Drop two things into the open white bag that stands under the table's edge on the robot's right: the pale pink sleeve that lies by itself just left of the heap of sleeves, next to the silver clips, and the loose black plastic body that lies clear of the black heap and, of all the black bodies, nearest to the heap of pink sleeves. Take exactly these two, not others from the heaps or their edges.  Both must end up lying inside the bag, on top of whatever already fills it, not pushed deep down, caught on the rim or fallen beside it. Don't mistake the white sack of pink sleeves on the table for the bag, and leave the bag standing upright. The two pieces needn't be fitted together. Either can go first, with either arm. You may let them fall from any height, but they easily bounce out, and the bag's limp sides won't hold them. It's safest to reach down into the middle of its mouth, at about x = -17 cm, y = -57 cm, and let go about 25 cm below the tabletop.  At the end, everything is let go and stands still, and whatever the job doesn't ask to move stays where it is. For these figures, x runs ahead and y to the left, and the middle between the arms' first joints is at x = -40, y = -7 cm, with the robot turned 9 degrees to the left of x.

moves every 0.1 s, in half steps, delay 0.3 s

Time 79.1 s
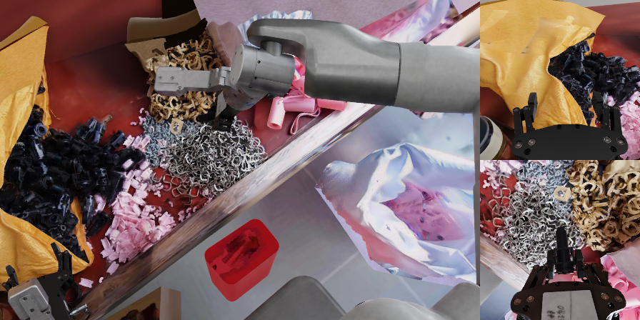C570 R492743362470594514506487599026e589671341 L418735294451527583587503550070e493727173

R582504492495466477490e518428496
R594506496496462475490
R609514492493460475490
R623522490491456474490
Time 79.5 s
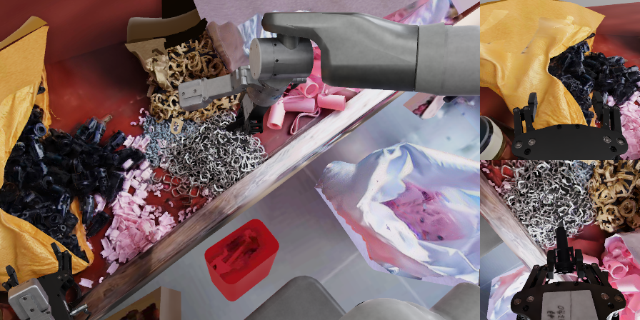C570 R509744359483599503479493598026e594658341 L418735294451527583587503550070e493727173

R630530490491456474490
R629536489490458476490
R627546488490462480490
R626552489492466484490e560526481
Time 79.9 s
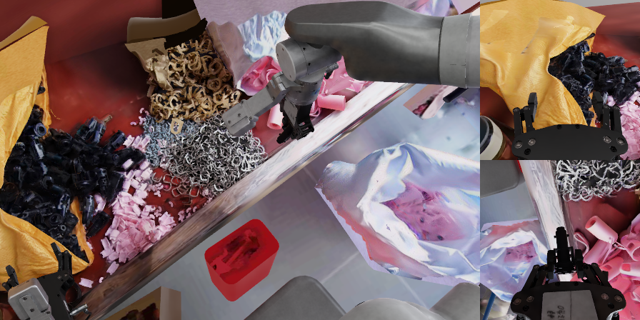C570 R533749357502600495448505585026e601651339 L418735294451527583587503550070e493727173

R625558486492472487490e567538475
R619566482491476491490
R613574483493480495490
R612580484496484499490
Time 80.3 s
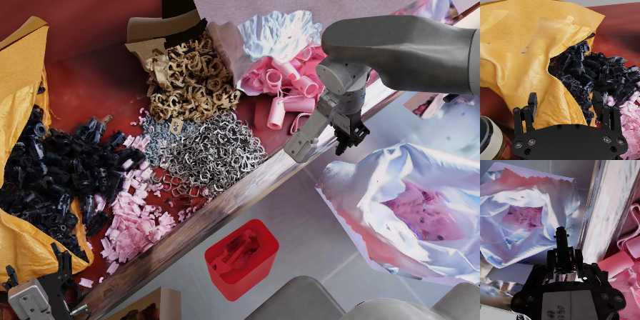C570 R559759356516598493428517568026e611653335 L418735294451527583587503550070e493727173

R608586486496488502490e557540462
R607590488498492503490e548540463
R600598488500498507490
R594604489501498508490
